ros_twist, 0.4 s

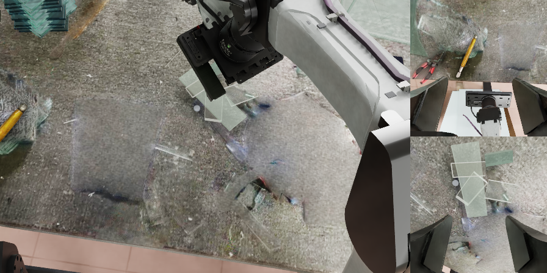R 349 -39 88, 23 22 -95, 67 -74 -2, 73. L 272 278 296, 43 1 -90, 1 -100 -1, 87. Camera 1 2 699, 38 -2 -93, 13 -99 8

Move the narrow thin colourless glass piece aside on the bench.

right_twist: {linear: {x: 0.013, y: 0.040, z: -0.044}, angular: {x: 0.00, y: 0.01, z: 0.04}}
right_gripper: {position: 0.072}
left_twist: {linear: {x: 0.000, y: 0.000, z: 0.000}, angular: {x: 0.00, y: 0.00, z: 0.00}}
left_gripper: {position: 0.087}
